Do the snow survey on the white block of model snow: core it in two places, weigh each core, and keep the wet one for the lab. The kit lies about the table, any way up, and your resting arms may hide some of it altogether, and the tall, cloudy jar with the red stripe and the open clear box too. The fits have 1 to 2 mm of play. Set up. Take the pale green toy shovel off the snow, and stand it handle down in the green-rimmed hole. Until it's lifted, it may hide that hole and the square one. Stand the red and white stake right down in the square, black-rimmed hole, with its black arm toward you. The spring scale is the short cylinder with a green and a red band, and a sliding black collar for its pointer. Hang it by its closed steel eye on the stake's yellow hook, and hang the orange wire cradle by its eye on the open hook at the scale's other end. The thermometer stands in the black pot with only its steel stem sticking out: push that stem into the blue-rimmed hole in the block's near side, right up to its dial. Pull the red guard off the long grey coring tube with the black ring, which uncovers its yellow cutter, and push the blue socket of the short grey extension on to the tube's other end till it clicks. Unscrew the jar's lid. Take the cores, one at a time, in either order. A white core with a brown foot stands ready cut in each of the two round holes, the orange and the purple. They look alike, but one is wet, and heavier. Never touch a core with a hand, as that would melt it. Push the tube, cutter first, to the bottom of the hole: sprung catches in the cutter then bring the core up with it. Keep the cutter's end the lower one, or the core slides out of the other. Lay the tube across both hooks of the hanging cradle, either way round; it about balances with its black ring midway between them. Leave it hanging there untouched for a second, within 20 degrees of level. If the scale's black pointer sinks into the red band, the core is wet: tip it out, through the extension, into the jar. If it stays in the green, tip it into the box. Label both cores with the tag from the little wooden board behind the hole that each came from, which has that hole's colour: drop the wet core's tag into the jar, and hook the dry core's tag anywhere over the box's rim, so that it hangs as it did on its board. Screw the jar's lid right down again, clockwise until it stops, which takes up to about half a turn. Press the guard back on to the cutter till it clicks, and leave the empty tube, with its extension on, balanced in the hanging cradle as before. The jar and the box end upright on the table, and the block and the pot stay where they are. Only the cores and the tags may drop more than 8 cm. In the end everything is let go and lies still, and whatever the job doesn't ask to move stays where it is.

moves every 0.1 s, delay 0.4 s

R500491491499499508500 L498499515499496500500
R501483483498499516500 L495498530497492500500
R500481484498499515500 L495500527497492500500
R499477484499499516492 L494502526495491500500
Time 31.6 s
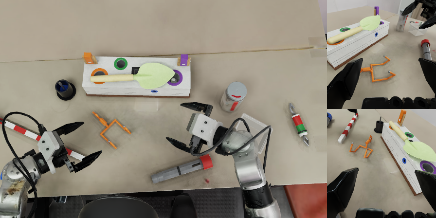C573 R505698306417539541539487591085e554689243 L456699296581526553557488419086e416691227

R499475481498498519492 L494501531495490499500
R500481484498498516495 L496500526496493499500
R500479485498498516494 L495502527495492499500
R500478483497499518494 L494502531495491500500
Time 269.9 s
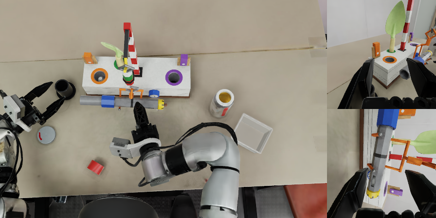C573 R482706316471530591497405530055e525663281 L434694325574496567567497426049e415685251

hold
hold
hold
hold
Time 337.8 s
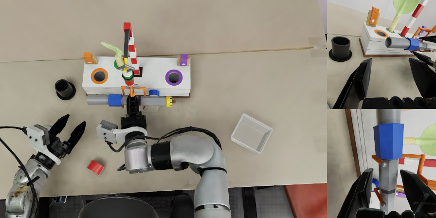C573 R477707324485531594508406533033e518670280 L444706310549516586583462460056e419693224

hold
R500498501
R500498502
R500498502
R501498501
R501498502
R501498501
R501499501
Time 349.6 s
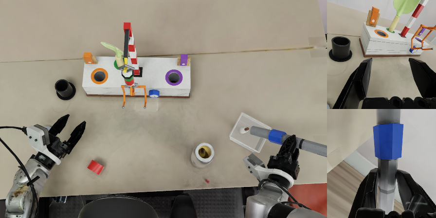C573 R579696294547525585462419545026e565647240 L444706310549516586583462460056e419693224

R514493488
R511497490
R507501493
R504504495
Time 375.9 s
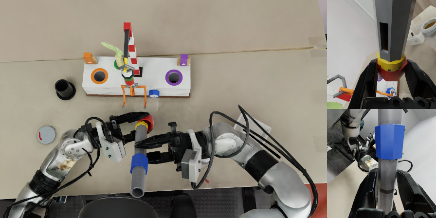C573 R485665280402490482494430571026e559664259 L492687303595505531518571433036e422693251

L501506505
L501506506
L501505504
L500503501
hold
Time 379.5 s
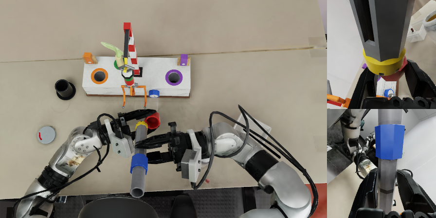C573 R485665280402491482494430571026e559663259 L496691306594507532517572432036e426695253

hold
hold
hold
hold
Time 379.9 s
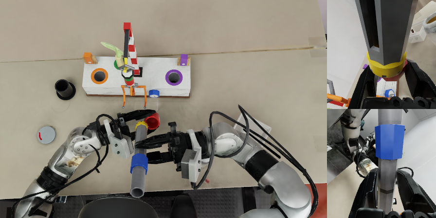C573 R485665280402491482494430571026e559663259 L495691305594507532517572432036e425695253

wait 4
L496498499
L492497498
L493497498
L494496498
L494496499
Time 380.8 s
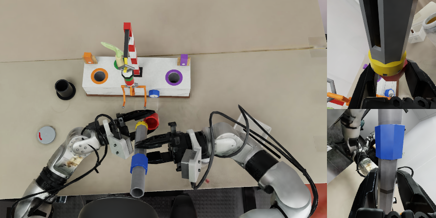C573 R485665280402491482494430571026e559663259 L495690305595507532517571432036e425694252

L492495499500501499490
L494496499
L496496497
L496495496
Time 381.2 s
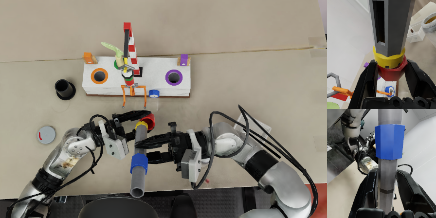C573 R485665280402491482494430571026e559663259 L492690305594507532517571432036e423694251

L497496497
L499497499
hold
hold
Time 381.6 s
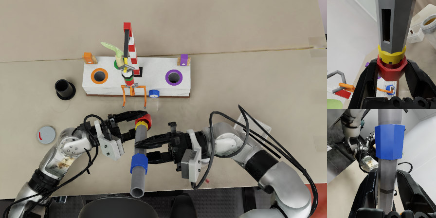C573 R485665280402491482494430571026e559663259 L491688304595507531517571432036e422693251

hold
L500498499
L500497497499500500490
L500495496
L499495496
L499496496
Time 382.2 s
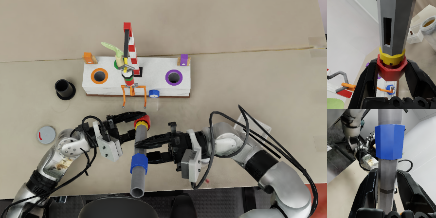C573 R485665280402491482494430571026e559663259 L490687303595506531517571432036e421693250

L500496496
R500502501 L501493495
R500504503499501499490 L502491494501501498490
R500506504499502498490 L502490493502502497490
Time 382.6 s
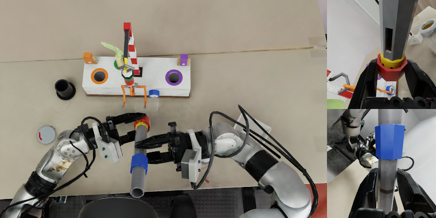C573 R485665280402491482494430571026e559663259 L490686302595507531517570431036e421692250

R500507503498502497490 L502490494502502497490
R500507503498502497490 L502489494502502497490
R500508504498502497490 L503487492503502497490
R500510505497502496490 L504485491504503496490
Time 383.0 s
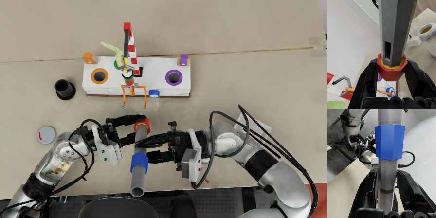C573 R485666281402491483494430571026e559664259 L490684300595506530517570431036e420692249

R500512506497503495490 L505482489505504495490
R500512507497503495490 L505483490505504495490
R500512507497503495490 L505484490505504495490
R500509505497502496490 L504488492504503496490
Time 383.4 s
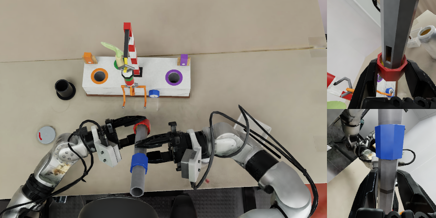C573 R485665281402491482494430571026e559663259 L490683300595506530517570431036e419692249

R500507504498502497490 L503491494503503497490
R500506503498501498490 L503493495503502498490
R500504502498501499490 L502495497502501499490
R500502500499500500490 L501497498502501500490
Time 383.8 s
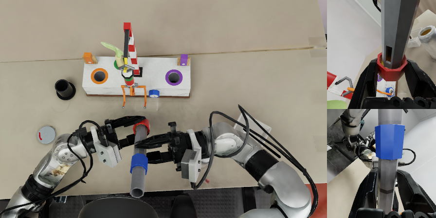C573 R485665280402491482494429570026e559663259 L490683299595507531518570430036e419692248

R500500499 L500500499501500501490
R500500500499500501490
hold
hold
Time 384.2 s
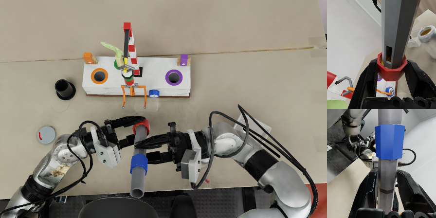C573 R485665280402491481493429570026e559663259 L490683299595507531518570430036e419691248

hold
hold
hold
hold
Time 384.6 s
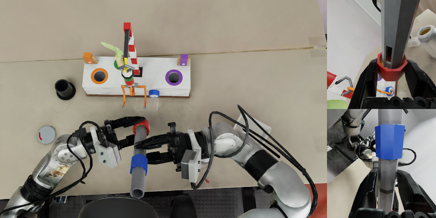C573 R485665280402490481494429570026e559664259 L490683299595507531518570431036e419691248

hold
R500500500 L500500500
R500499499 L500501501
R500498498500499500490 L499502502499499500490
R500497498501499501490 L499503502
R500498499 L499503502
R500498499 L499502503
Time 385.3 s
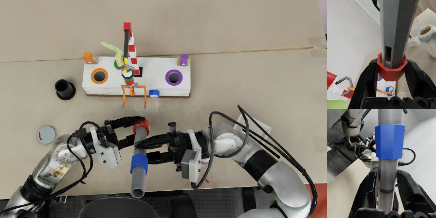C573 R485665280402490481494430571026e559664259 L490683299595507531517570431036e419691248

R500498498 L499503502
R500498498 L499503502
R500498498 L499503502
R500498498 L499503502
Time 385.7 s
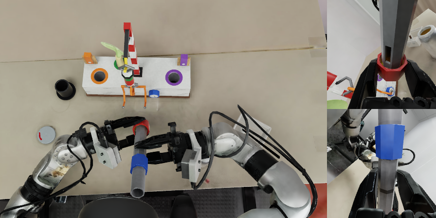C573 R485665280402489481494430571026e559664259 L490683299595507532518570431036e419691248

R500498498 L499503502
R500498498 L499503502
R500498498 L499503502
R500499498 L499502502
L499502502
L499502501
L499501501
L499502501
L499501502
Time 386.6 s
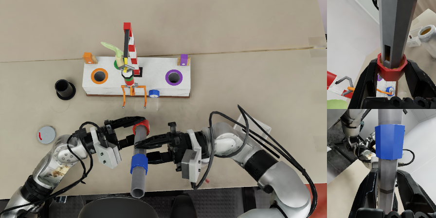C573 R485665280402489481494430571026e559664259 L490683299595507532518570431036e419691248

L500501501
L499501502
L499501502
L499502501
R500498499 L499502502
R500498499 L499503502499499502490
R500497499 L499504503
R500497499500499501490 L498505504498498502490
L499503502
R500499502 L499502501
R499499502 L499502501
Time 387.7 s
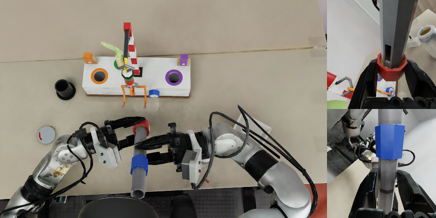C573 R485665280402489481494429570026e559664259 L490683299595507532518570431036e419691248

R499499503
R499499503
R499499503
R499499503
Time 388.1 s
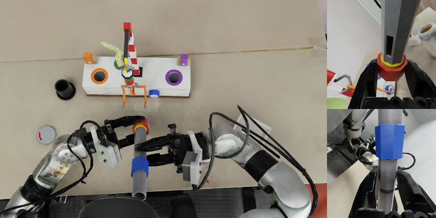C573 R485664279403489479493429570026e559664259 L490684300594508533518570430036e419691248

R499499503
R500499502
hold
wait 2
L500502502
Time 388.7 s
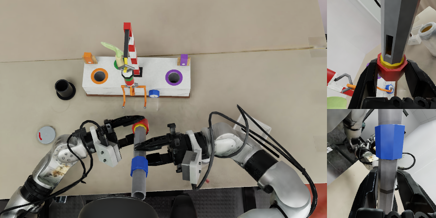C573 R485664279403489479493429570026e559664259 L489684300594508533518569430036e419691248

L500504503
L500506505
L500507506
L501505504
R500502500 L501500502
R500503500 L501497501
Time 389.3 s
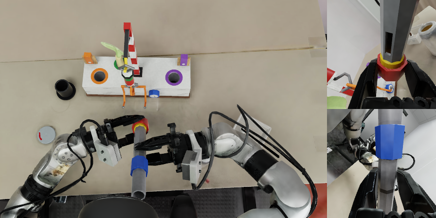C573 R485664279403489480493429570026e559664259 L489685301594509533518569430036e419691248

R500502500 L501497501
R500502500 L501497501
R500502500 L500497501
R500502500 L500496501
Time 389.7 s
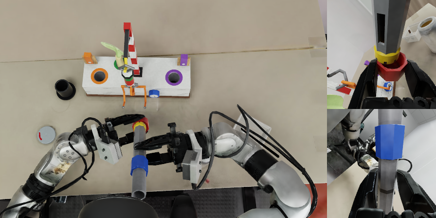C573 R485663279403488480494429570026e559664259 L489687302594510533517569430036e420692249

R500502500 L500497501
R500502500 L501497501
R500502500 L501496501
L500496501
L500496501
L501496501
L501494503503500499490
L501492506505500499490
L500493505504500499490
L500496503
L500497501
L500497501
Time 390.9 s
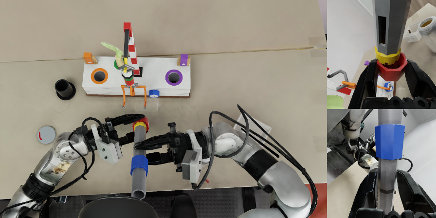C573 R485664279403488480494429570026e559663259 L489687302594510533517570430036e420692249

L500497501
L500497501
L500497501
L500497501
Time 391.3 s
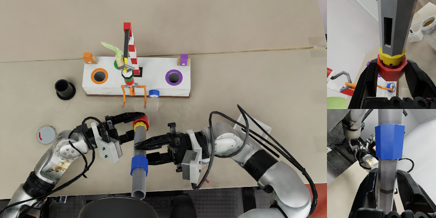C573 R485664279403489480494429570026e559664259 L489686303594509533516571432036e420692250

L500497501
L500497502
L500497502
L500498501
L500498501
L500498501
hold
L500498501
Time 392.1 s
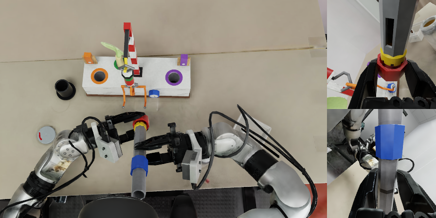C573 R485664279403489480494429570026e559664259 L489686303594509533517572432036e420692250

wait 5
L500501499
L499502498
L499502498
L499502499
hold
L500502500
L500502500
L500502499
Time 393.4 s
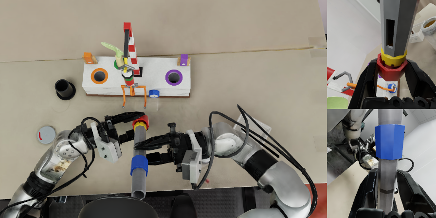C573 R485664279403489480494429570026e559664259 L489686303594508533518572432036e420692249

hold
L500502499
L500502499
L500502499
L500502499
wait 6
L500499498
L500497496
L500496495
L500494496
L500493496
L500493495
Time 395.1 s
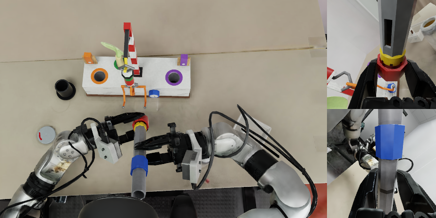C573 R485664279403489480494429570026e559664259 L489686302594508533517572432036e420692249

R500501502 L501493494
R500503503499502499490 L502490493501502498490
R500505505499503498490 L504489492502503497490
R500506504499502497490 L503489492502503497490
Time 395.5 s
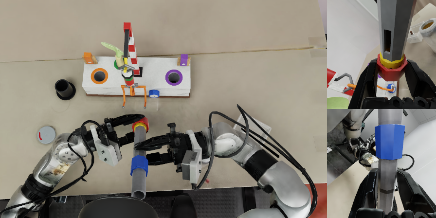C573 R485664279403489480494429570026e559664259 L489685301594509533517572433036e419691248

R500506503499501497490 L503489493501502497490
R500508504498502496490 L503487491502503496490
R500509506498503496490 L505485490503504496490
R500511507497503495490 L505482488504505495490
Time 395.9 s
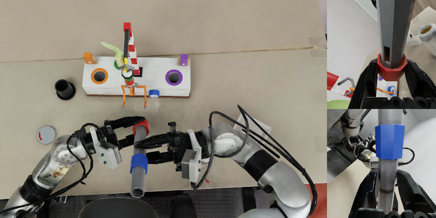C573 R485664280402489481495429571026e559664259 L490683299594508532517572433036e418691248

R500511507497503495490 L506483489504505495490
R501511507497503495490 L506484489504505495490
R501512507497503495490 L506485490504505495490
R501512507497503495490 L506485490504505495490
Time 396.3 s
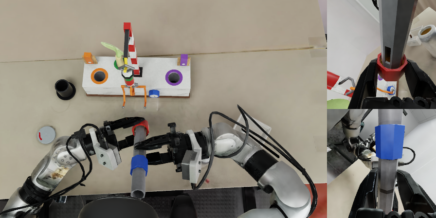C573 R485664280403489480494429570026e559664259 L489682299594508533518571432036e418691247

R500509506498503496490 L504488492504504496490
R500507504498502497490 L503490493503503497490
R500505503498502498490 L502493495503502498490
R500503502499501499490 L502495496502502499490
